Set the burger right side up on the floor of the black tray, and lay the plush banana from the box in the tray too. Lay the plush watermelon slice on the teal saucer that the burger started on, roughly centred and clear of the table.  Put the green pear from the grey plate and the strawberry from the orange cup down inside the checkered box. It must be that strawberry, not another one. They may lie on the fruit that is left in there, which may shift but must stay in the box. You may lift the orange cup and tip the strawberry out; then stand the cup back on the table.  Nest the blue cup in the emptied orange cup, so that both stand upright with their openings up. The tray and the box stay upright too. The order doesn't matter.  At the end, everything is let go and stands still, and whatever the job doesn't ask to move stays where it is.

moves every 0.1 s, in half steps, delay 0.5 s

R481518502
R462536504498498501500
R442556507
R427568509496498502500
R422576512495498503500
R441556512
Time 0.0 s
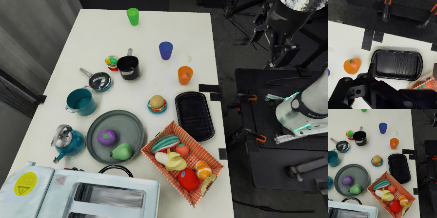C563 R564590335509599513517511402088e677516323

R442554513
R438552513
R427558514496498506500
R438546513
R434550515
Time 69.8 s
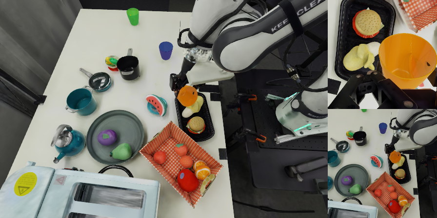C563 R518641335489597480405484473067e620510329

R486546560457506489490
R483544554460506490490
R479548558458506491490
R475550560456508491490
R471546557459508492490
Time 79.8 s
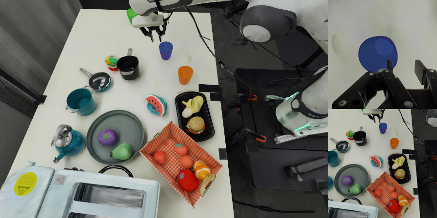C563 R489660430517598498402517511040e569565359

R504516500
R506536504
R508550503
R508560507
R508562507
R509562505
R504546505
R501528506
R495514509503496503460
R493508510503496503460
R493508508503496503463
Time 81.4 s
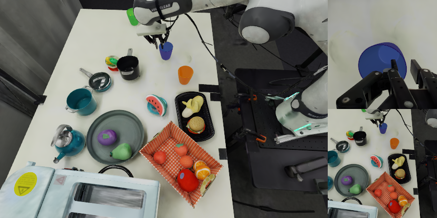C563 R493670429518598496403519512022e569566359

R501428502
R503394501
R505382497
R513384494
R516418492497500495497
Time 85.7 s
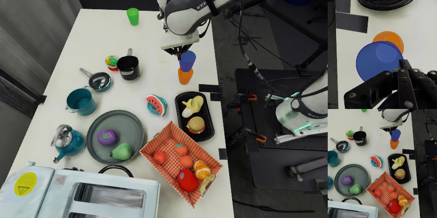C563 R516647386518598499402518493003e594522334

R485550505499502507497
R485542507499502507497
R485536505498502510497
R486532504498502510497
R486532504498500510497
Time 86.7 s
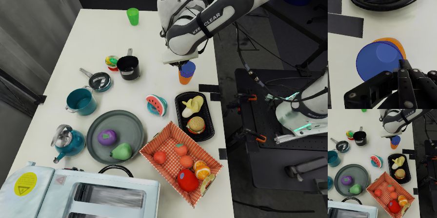C563 R518662384519598501402519494003e588527333

R485512505498500510533
R485512505498500510531
R489512505497500508521
R493508503498500505512
R496506502
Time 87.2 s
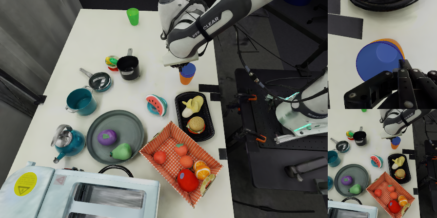C563 R519664384519598501402519494004e587527333

hold
hold
hold
hold
hold
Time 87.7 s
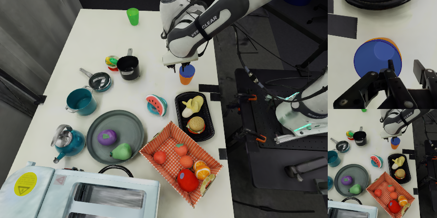C563 R517666385515599500401515493036e587528334

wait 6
R497470499
R493444499
R476438476496488502500
R464442451494476505500
R473458451494478501500
R469476437492472502540
R465488430492468502540
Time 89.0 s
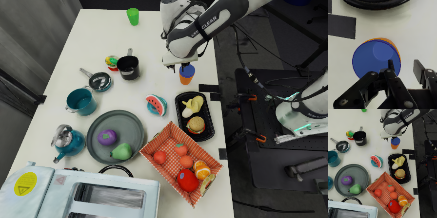C563 R516666385514599500401514493036e587528334

R467494434491468504540
R458496427490466507540
R452496425489464510531
R454496433491466509522
R449498433492466510513
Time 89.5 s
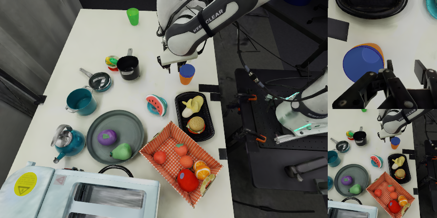C563 R509659376509600498403508479048e590525333

R446500430490464511500
R449502438492466510500
R446506437489466510500
R444510436489464510500
R445512444491466509500
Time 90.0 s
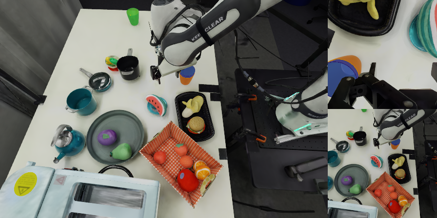C563 R503660363505600494408502460086e589525331

R441514439492466510500
R439514434490464511500
R443512438491468509500
R442512436489466510500
R439514434490464511500
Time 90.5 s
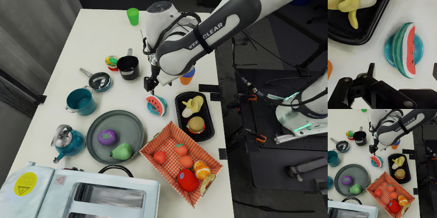C563 R494659348500599487421492439088e588527330

R444514440489466510500
R440514437489466510500
R438514432489464510500
R443514438489466510500
R440514433489464510500
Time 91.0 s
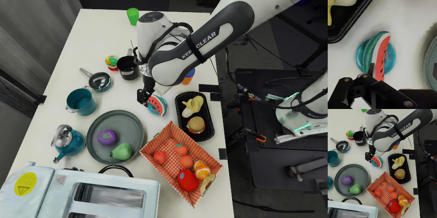C563 R486660337497598482435485425088e585529329

R440514428489464510500
R444512436488466508500
R443514429488464508500
R442514428485462507500
R449512433487466506500
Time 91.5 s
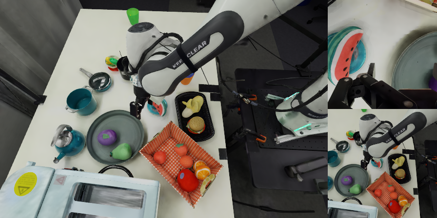C563 R477661322495597475457475413088e580534329

R451512437486468504500
R454512444488470503500
R459510449490472502500
R465510457492476502500
R471508467493480499500
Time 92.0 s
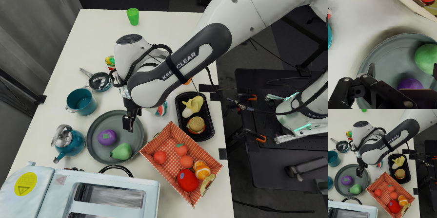C563 R468663310493595469477469408088e575540329

R477508475495484498500
R482508480495486498500
R485508483497486497500
R488508484497486497500
R489508485497486497500
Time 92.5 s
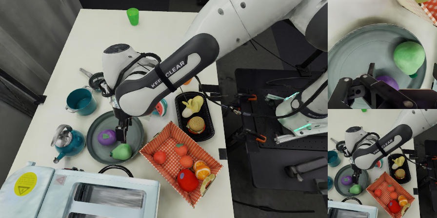C563 R461663300494593463493463407088e571546328

R489508485497488499500
R492508488498490496500
R497508493498492496500
R499506498500494496500
R501506502500494496500
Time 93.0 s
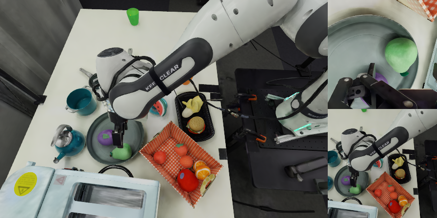C563 R458664296495592460501460408088e568550328

R502506504500494496500
R503506503500494496500
R502506504500496496500
R501506502
hold
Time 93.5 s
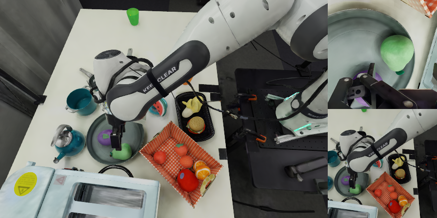C563 R457664294495591459503459409088e567552328

hold
hold
hold
hold
hold
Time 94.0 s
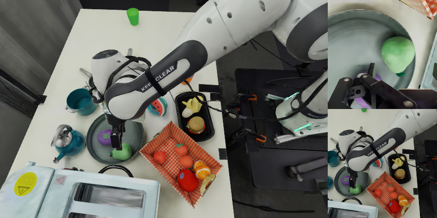C563 R457665294497591459505459409088e567553328

hold
hold
hold
hold
hold
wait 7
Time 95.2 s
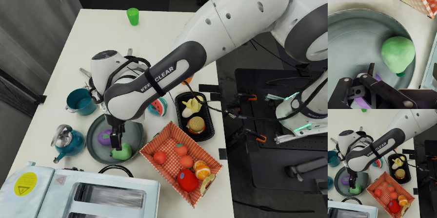C563 R457665294498591459505459409088e566554328

R497516493502502499500
R492536484501506497500
R489560472501508497500
R486580465500510496500
R478580466502510499500
R471574471501508502500
R475564479502506504500
R477556484503504505500
R478540490503504505500
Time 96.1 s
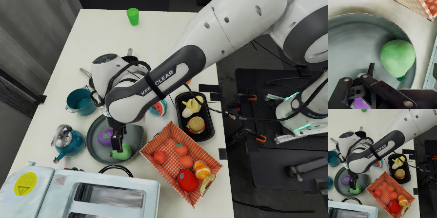C563 R458668292499591459502459409088e566556328

R478526495501504506500
R477516497501504506460
R478510499501504506460
R478510499501502506460
R479512498501502506460
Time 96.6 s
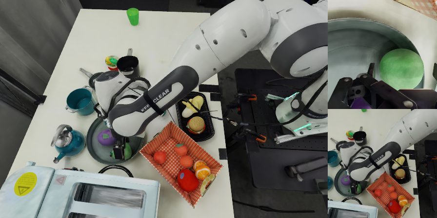C563 R459679287501591459498459409088e563563326

R484512499503502505460
R488514499502502504460
R494492507501500502460
R499468516500500500460
R502434523
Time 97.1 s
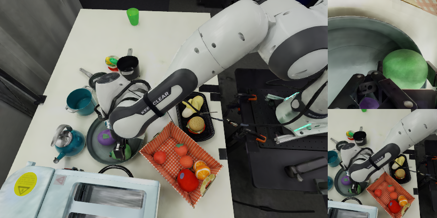C563 R458680287500591459498459409061e562564325

R506402528
R513386523
R524384518
R530414513498498492490
R538446511498498492490
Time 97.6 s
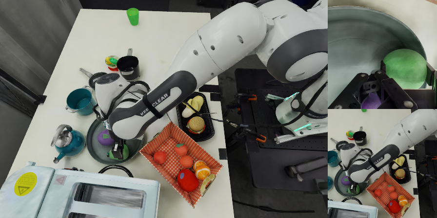C563 R454680288496591460498460409057e563564325

R540472510498498492490
R539484508498498492490
R537484509498498492490
R533482509499498494490
R530480508499498494490
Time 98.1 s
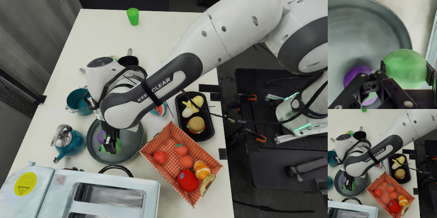C563 R451665290494591460498459409057e565558326

R524484504
R516490501
R507498497
R500504496
R496506495
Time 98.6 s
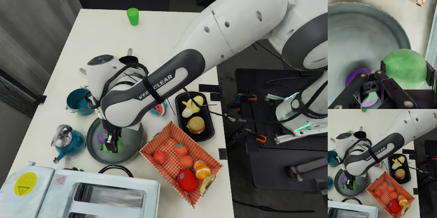C563 R454664291496591460498460409057e566556326

R494504496
R492504497
R492502497
R492502497
R492502497
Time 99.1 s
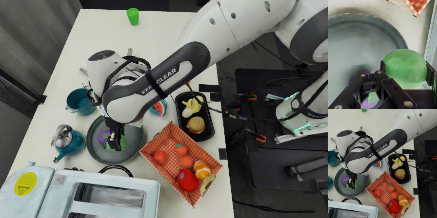C563 R457662291498592460497460408057e567553327

R492504497
R492504497
R493504499
R493504499
R493502499
R494502501
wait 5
